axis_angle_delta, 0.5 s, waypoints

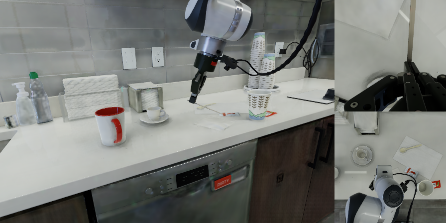R 623 43 111, 19 26 -95, -71 70 5, 5. Camera 38 400 280, 88 -37 -30, -40 -91 -5

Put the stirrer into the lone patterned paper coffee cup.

position: -1.9 -13.8 10.4; rotation: 0.65 -0.76 -0.02 30.2; gripper: 0.0
